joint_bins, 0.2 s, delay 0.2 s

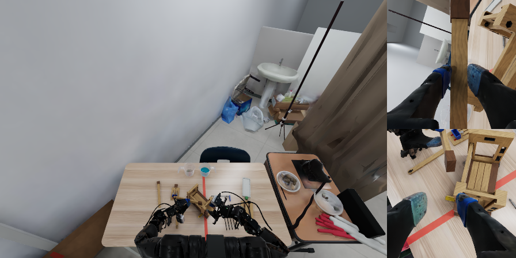R joints 11 45 -37 118 49 14 -43, 243 -12 205, 33 72 -61, 86 -49 -11, 31. L joints -16 -46 52 61 19 25 -57, 293 107 160, 50 -86 0, -31 -18 -93, 18. Camera -109 75 1221, 70 2 -71, 3 -100 1

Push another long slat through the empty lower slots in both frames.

128 128 128 128 128 128 128 84 124 129 130 126 133 131 125 0
